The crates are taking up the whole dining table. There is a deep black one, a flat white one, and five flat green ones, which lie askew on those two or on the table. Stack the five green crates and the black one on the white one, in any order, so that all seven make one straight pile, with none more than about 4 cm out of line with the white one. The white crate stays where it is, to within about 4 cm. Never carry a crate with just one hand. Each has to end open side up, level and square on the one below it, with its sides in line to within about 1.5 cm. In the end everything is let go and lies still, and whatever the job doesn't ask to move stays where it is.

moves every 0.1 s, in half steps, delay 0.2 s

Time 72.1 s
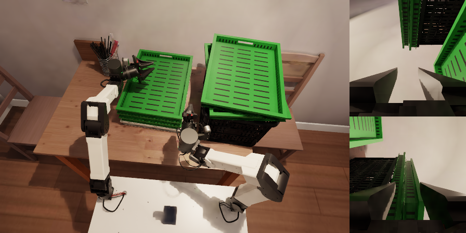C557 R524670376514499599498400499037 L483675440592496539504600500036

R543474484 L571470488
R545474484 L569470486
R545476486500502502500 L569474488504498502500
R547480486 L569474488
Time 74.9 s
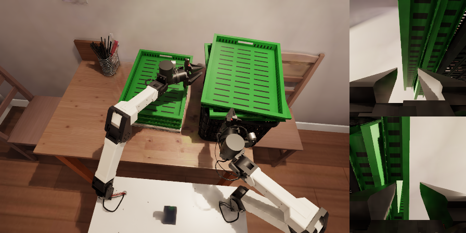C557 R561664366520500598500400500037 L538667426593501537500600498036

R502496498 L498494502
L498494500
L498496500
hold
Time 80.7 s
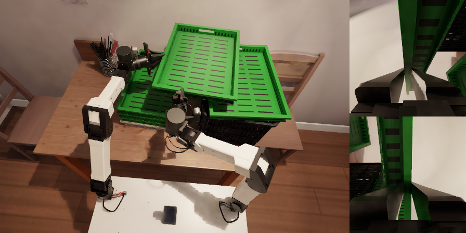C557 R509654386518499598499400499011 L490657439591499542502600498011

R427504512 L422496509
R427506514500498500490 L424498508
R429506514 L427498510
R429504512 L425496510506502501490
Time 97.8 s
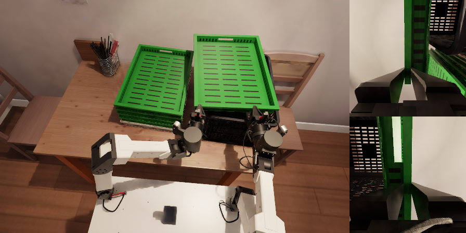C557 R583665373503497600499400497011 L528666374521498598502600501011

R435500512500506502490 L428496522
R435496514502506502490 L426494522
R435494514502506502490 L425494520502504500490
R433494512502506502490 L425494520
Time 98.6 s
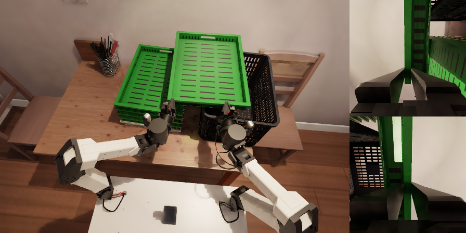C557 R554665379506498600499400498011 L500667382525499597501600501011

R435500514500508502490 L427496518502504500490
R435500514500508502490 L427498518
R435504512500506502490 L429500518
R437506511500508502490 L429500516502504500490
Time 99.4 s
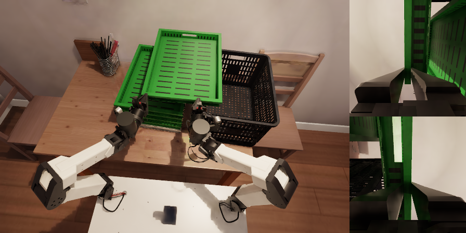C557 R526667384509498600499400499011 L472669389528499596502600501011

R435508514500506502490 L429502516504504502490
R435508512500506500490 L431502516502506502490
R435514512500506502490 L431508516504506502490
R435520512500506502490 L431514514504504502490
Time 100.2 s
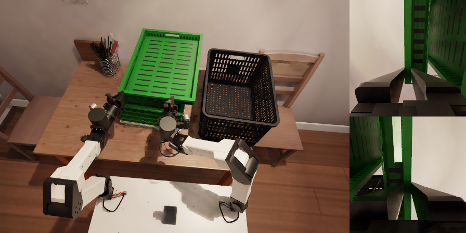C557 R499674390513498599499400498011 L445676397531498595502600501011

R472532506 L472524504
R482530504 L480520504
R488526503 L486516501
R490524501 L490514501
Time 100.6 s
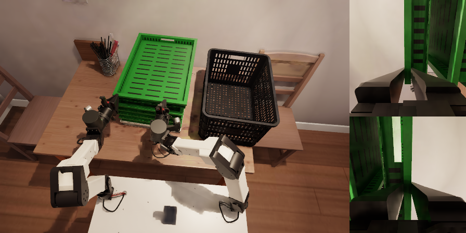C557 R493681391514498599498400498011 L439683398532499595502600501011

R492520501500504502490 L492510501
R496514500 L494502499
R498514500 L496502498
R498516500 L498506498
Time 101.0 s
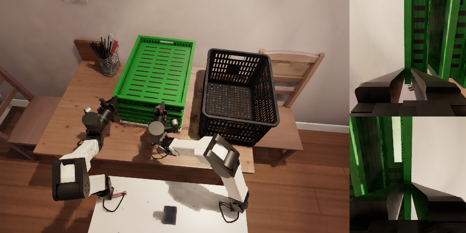C557 R491684391515498599498400498011 L437687399533499595502600501011

R498518500 L498508498
R498518500 L498508498
R500516500 L498504498
R500510498
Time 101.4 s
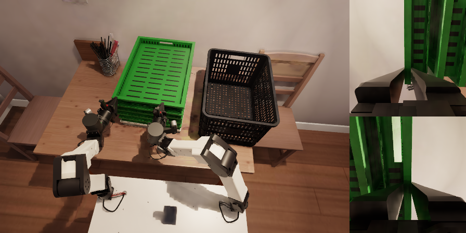C557 R490687391515498599498400498011 L437689399532498595502600501011

R502506498 L500496498
R502506498 L500496498
R502506498 L500494498
R502506500 L500494496
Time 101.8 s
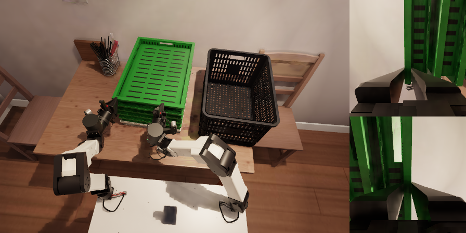C557 R490687391515498599498400498011 L437690399533498595502600501011

R500504500 L500494498
L500496498
L500496498
L500496500
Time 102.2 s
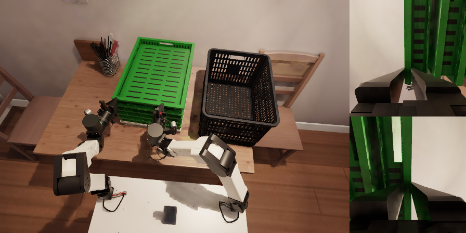C557 R490688391515498599499400498011 L437690399533498595502600501011

L502496500
hold
hold
R500506498 L500502498
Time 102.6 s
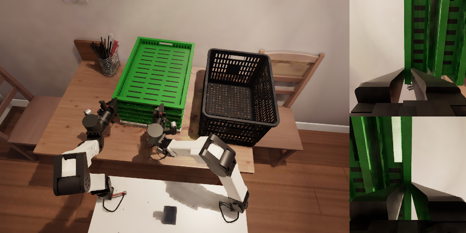C557 R490688391515498599500400498011 L437689399532498595501600502011

R498512498 L498508496
R498516498 L498512496
R498518498 L498514498
R500518498 L500514500
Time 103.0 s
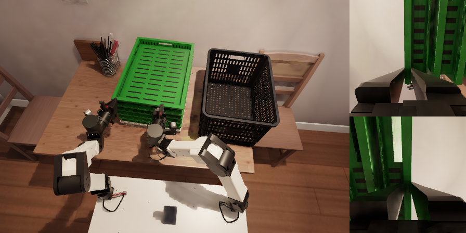C557 R490689391515498599500400498011 L436691398532497595501600502011

R502518498 L500514500
R502512498498500498527 L500508500498502500526
R500508500498500498527 L500506500498502500526
R500508500498500494521 L500508500496500498521
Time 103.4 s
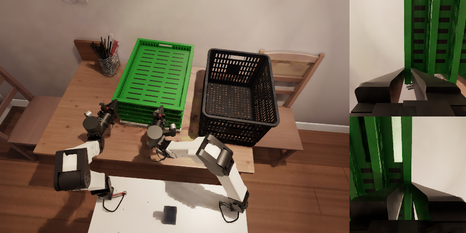C557 R490691391516498599502400497016 L436692398533497594500600504015

R498512500497498490500 L500508500
R498516500495498488500 L500508500496500496500
R496516500495498488500 L500510500494500497500
R498514500495498490500 L498510500496500496500
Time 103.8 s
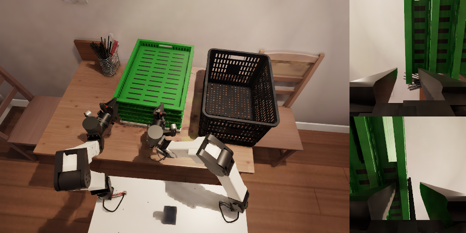C557 R490690391516497599505400496037 L436692398533496594499600504036

R495508486498498494500 L495506488
R494506474 L494502474
R495492460 L497498464
R500482456 L499502460
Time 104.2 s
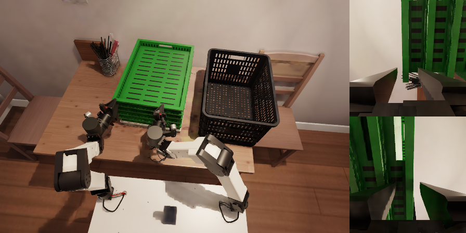C557 R490692389515499599500400499037 L435693396533497594500600503036

R517462468502498502500 L518506472500502498500
R535448485502496502500 L535508485500504498500
R546438500502494502500 L541506490502504498500
R549442508500492500500 L540502493
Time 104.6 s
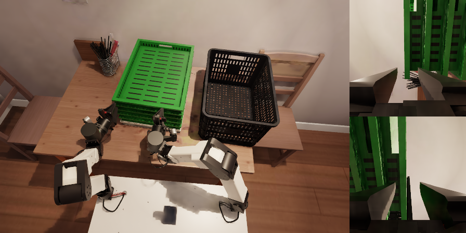C557 R493686383514498599501400497037 L439694390535497593500600503036

R539456509500492498500 L532500493504500498500
R541462513500492498500 L532500493504500498500
R545460514500490498500 L536500493506500498500
R539464513500492500500 L528500496
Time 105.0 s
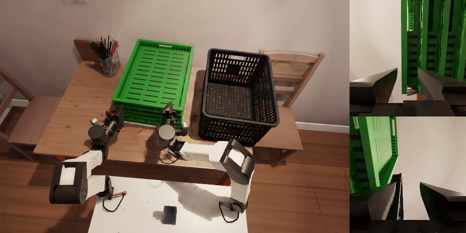C557 R502676384511497599501400497037 L446695389537496593501600504036

R540468517502492502500 L526498496504500498500
R544470518500492500500 L532498493
R556464523502492500500 L537498491502502500500
R558464523502492500500 L536498493
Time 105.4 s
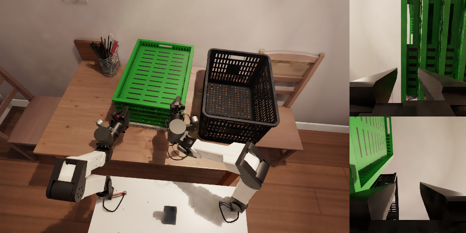C557 R511669388507496600501400496037 L453695387539494592503600506036

R554470524500490500500 L536498493502500500500
R556470523500490500500 L536498493502500500500
R556472523500490500500 L536496493
R558474523500490500500 L538496493502500500500
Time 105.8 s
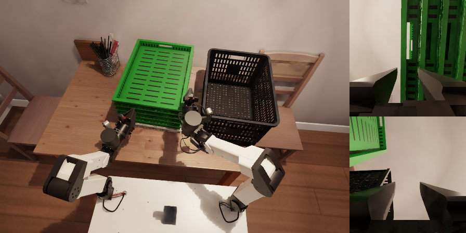C557 R524662393504495600501400495037 L461695385541493591503600506036

R558474521500488500500 L538494495502502500500
R558476519500488500500 L538492495
R558478519500490500500 L538492495
R558478517500490500500 L540492495502500502500
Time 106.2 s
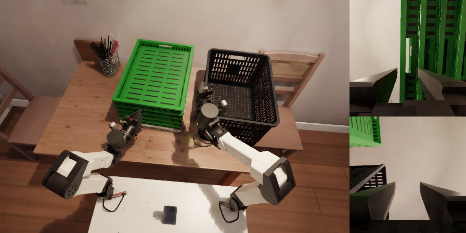C557 R536657398499495600501400495037 L469695384543493590503600506036

R560476517500490500500 L540490495
R561474515500488502500 L542492494500500500500
R561474513500488502500 L542494494500500502500
R561476513500488502500 L544496494
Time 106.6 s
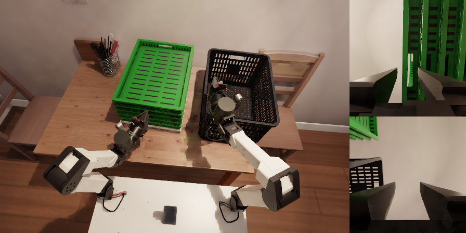C557 R549654401495496600500400496037 L477694382544493589504600506036

R561476511502488500505 L544494494498500502500
R561478511502488500505 L544494494
R561478509502488500500 L546494494498500502505
R561478509500488502500 L548496494498500502505
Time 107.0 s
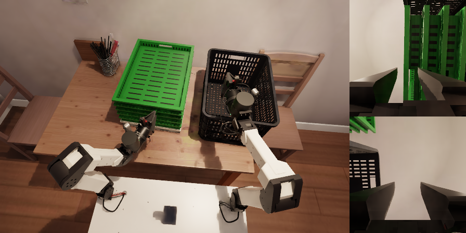C557 R563652404490497599500400497041 L486693380546493589503600506036

R561482509500486502500 L548496494
R563484507500486500500 L547496492
R563488507502486500500 L547494492498500504500
R563488505502488500500 L548494494
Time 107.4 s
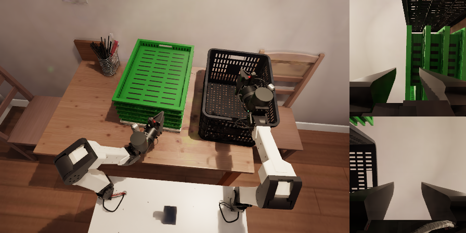C557 R577649407484498599500400498041 L495692378547494588503600505040

R563490505502488500500 L548498494
R562490503504488500500 L549500492
R562496503504486500500 L549496492498498502500
R562496501504486498500 L548496494
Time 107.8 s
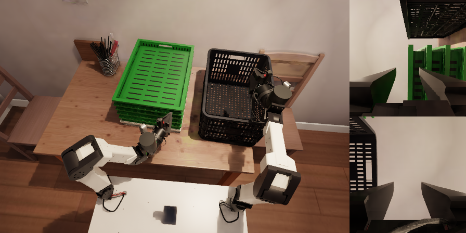C557 R591650408479499598501400499041 L505691377548495588502600504040

R562498497504488498500 L548498494496500502500
R562502495504488498500 L547500492
R562508495504488498500 L549500490
R562512495504488498500 L549500492
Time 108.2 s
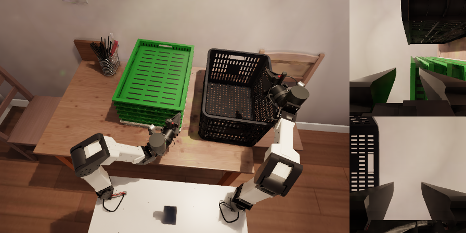C557 R604653408473500596501400500041 L515689375548496588502600503040

R558516493504488498500 L549498492
R557520491504488498500 L549500492496498502500
R553526489504488496500 L551500490
R551530490504488496500 L551502490
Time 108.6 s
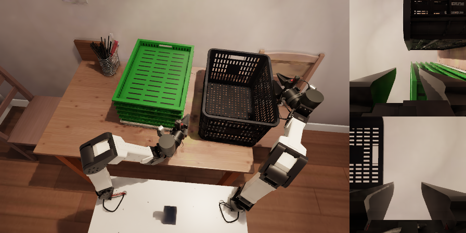C557 R617658407468500595501400501041 L524688373548496588502600503040

R547538490504488496500 L551502490
R543542488504490496500 L551502490
R535548489504490498500 L553502487496498502500
R527550492504490498500 L549502488
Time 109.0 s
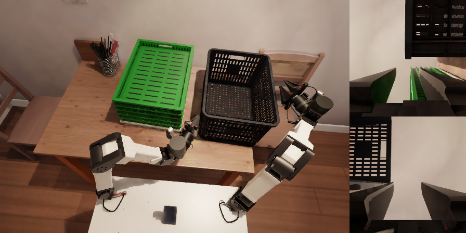C557 R628667405462501593501400501041 L535687370548497588502600502040

R516534495502492498500 L532506493
R506528498502492498500 L528506494
R504526498504494498500 L526504496
R504532500504494498500 L528504494
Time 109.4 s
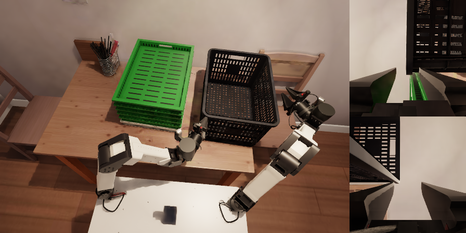C557 R632675404459500591501400501041 L542687369548498588502600501040

R502524498 L524506494
R500518498502496498500 L518506496
R498514500 L514506497
R496514500 L512504499
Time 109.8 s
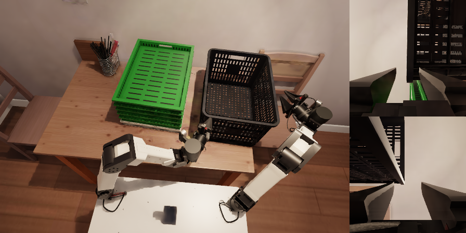C557 R633681404456500590501400500041 L546687367548498588502600501040

R496514500502496498500 L512506499
R496512500 L512506497
R496512500 L512506497
R498506500 L510506499
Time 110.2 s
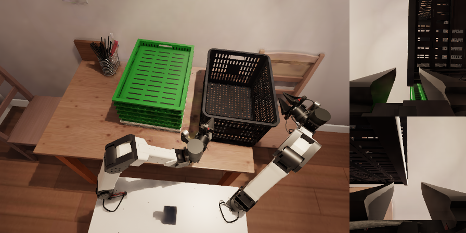C557 R633685404455500589502400501041 L548686367548498588502600501040

L506506499
L502508500
L502506502
L502506502
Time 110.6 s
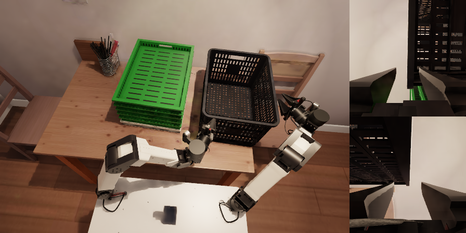C557 R633686404455500589502400501041 L549686366548498588502600501040

L502506500
L500506500
hold
hold
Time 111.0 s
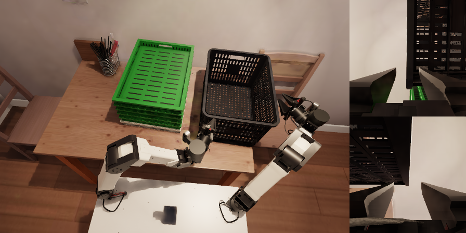C557 R632686404455500589501400500041 L549687366547499588501600501040

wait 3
R489500507 L505500512
R479500514 L508500521
R479500514 L506500520
R485498511 L505500516
R489498509 L507500513
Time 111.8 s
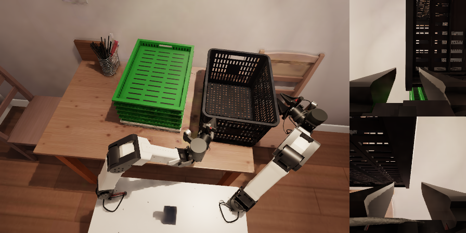C557 R630686406453500588501400500041 L550687369546499589501600501040

R487498511 L507500515
R489498509 L507500511
R489498509 L507500511
R489498509 L507500511
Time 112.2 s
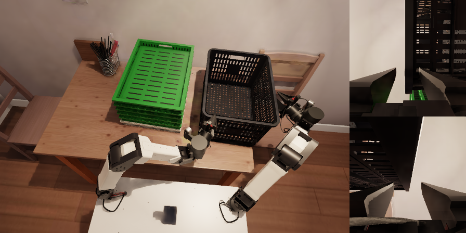C557 R627686407454500589501400500041 L551687372546499589501600501040

R489498509 L505500514
R492500505500502502460 L503500508498502500460
R498500502498502502460 L502500504498502500460
R498498500500500500473 L500498502500502500473
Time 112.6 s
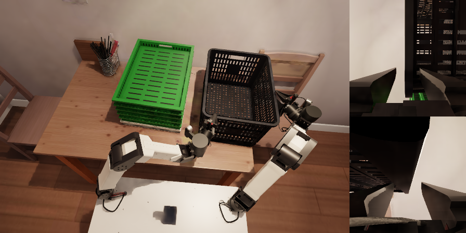C557 R626686409454500589501400500028 L552687373547500588500600500027

R498496500500500500487 L500498502500502498486
R498494500500500500487 L500498502500502498486
R498494502500500500487 L500498502500502498486
R498496500
R498496500
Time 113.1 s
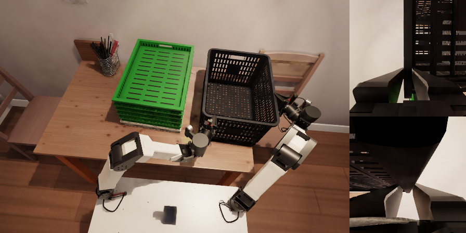C557 R626686409455500589501400500014 L552687373547500588500600500014

R498496500
R498496500
hold
hold
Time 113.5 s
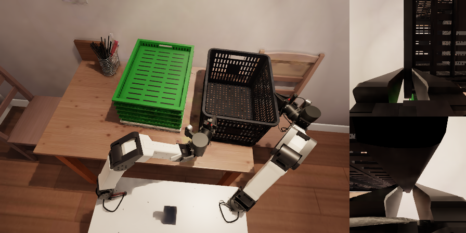C557 R626686409455500589501400500014 L552687374547500588500600500014

R498484500502500502490 L502486498502500502490
R498472500504500502490 L502472498504500502490
R498454500506500503490 L500454500506500503490
R498436500510500503490 L500440498510500503490
R496416498510500501490 L500422498510500503490
R494408499508500499490 L498412498508500503490
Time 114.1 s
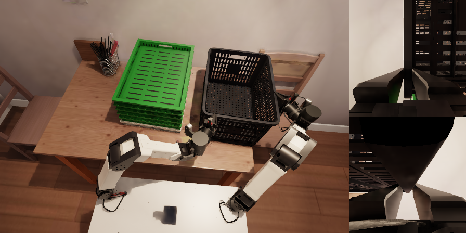C557 R626682409455498589503400500015 L551683374547500588500600500014

R490398499 L494400499506500503490
R488394501 L490396499
R484384501 L488384501
R484376499 L486376501
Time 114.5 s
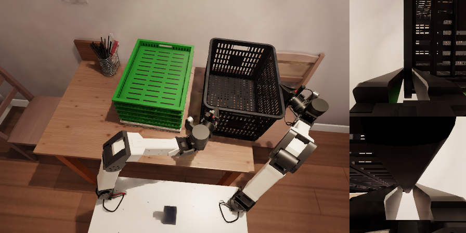C557 R625666409455496589504400498015 L551668374547498588500600502014

R482368500 L486370501
R480366500 L484366501
R480370498 L482370500
R478374498 L482374500
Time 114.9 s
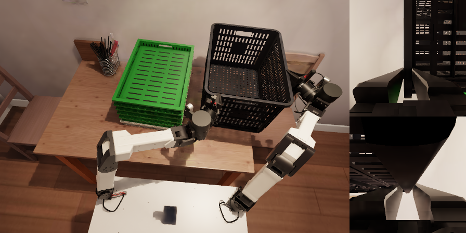C557 R623644410455496589504400498015 L549645375547498588500600503014

R478386500 L482386502
R476398502 L480398504
R456426506 L462426507
R441448509 L445448509
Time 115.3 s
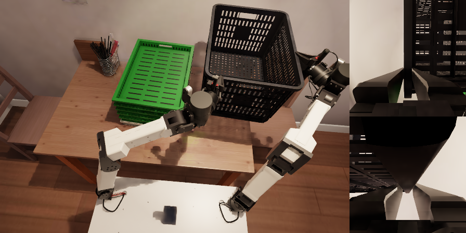C557 R620622410456496589504400497015 L545623376548498588500600503014

R425470512 L431470512
R421478511 L427480512
R422482509506500498490 L425486512
R424482508508500497490 L427486512506502501490
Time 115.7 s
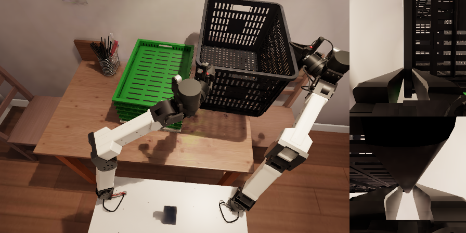C557 R608618413455497589504400499015 L533618379547499588499600502014

R422480509508500497490 L425486512506502501490
R422478509508500497490 L425486510506502501490
R424478506510500497490 L427486510506502501490
R424478506510500497490 L427486510506502501490
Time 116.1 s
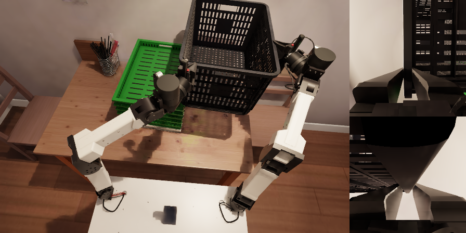C557 R593619417455499589504400501015 L519618382547499588499600501014

R424478508512500497490 L427488510508502501490
R424476508512500497490 L426486508508502501490
R426474506514500497490 L426484508508502501490
R426470506514500497490 L428484508510502499490
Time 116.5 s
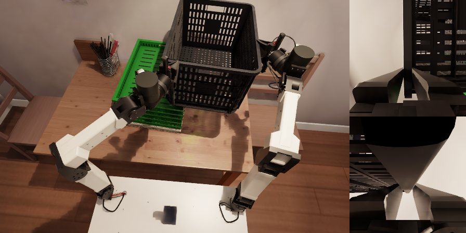C557 R579621420455500589504400503015 L504620385548500588499600500014

R426470508516500497490 L426484508510502499490
R426468508516500497490 L427480510510500501490
R426468508516500499490 L427480510510500501490
R425468510516500499490 L427482510512500501490
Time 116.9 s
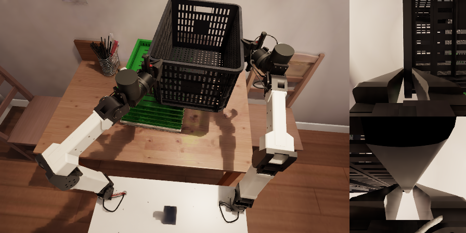C557 R565622422456502590504400504015 L490621388548501588499600499014

R425466510518500498490 L426480508512500501490
R425464510518500498490 L426478508512500501490
R425466510518498498490 L426478508512500501490
R425466512516498499490 L426480508512500501490
